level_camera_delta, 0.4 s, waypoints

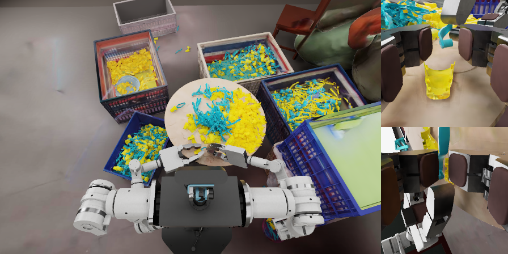R 105 1308 505, -78 47 41, 32 87 -37, 18. L 62 1308 502, 93 10 36, 36 0 -93, 42. Camera 1354, -1 89 46, 100 1 0

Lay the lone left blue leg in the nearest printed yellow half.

R500500500500500500501 L505502501500499500492
